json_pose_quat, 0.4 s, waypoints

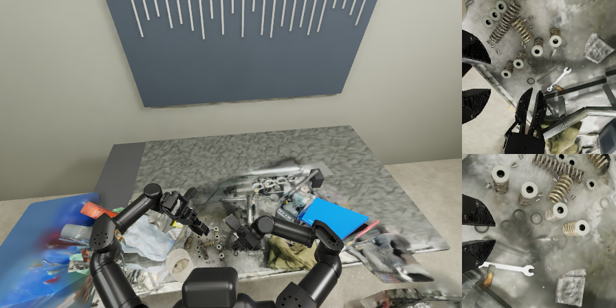R 362 -95 67, 22 25 -94, 65 -75 -5, 17. L 384 64 204, -25 -51 -82, -33 -76 57, 32. Camera -83 -59 1214, 70 -3 -71, -6 -100 -2
{"right": {"position": [0.362, -0.095, 0.067], "rotation": [0.080, -0.925, -0.341, -0.147], "gripper": 0.017}, "left": {"position": [0.384, 0.064, 0.204], "rotation": [0.289, 0.934, -0.197, -0.071], "gripper": 0.032}}

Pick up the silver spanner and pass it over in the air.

{"right": {"position": [0.421, -0.109, 0.046], "rotation": [-0.033, -0.963, -0.267, 0.027]}, "left": {"position": [0.382, 0.074, 0.211], "rotation": [0.358, 0.908, -0.202, -0.079], "gripper": 0.033}}
